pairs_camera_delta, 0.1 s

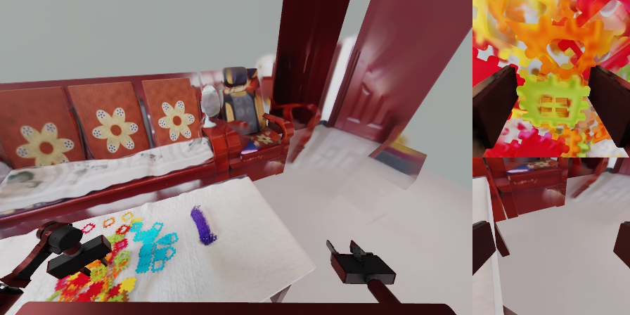R 425 353 652, 1 -22 98, 100 1 -1, 92. L -587 463 676, -1 81 59, 79 -36 50, 52. Base. Camera 793, 0 -81 -58

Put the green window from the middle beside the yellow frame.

R: position x=+0 y=+0 z=+0 | L: position x=+1 y=+0 z=-3 rotation rx=-0.3 ry=+0.0 rz=+0.0 grip=-41
